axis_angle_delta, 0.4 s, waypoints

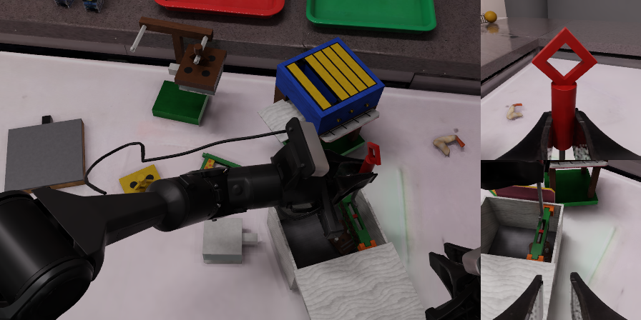R 225 -210 194, 68 42 -60, 53 -85 0, 19. L 334 -117 191, 34 -93 -14, -94 -34 -1, 14. Camera 2 15 752, 51 6 -86, 11 -99 0

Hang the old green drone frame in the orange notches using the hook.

right position: 0.0 0.0 0.0; gripper: 2.0
left position: -1.0 6.3 2.5; rotation: 0.01 0.09 1.00 9.7; gripper: 0.0
